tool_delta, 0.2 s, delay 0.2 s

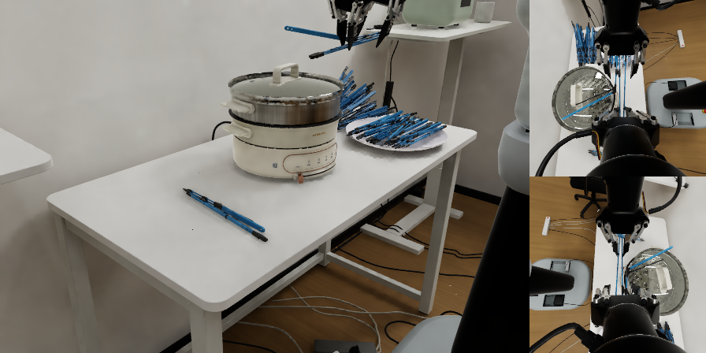R 230 143 1092, -32 94 -11, -73 -17 66, 55. L 173 145 1025, 8 94 34, 74 17 -65, 15. Camera 483, 0 40 92, 100 0 0

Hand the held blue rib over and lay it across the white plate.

R500501500500500500460 L500500500500500500485
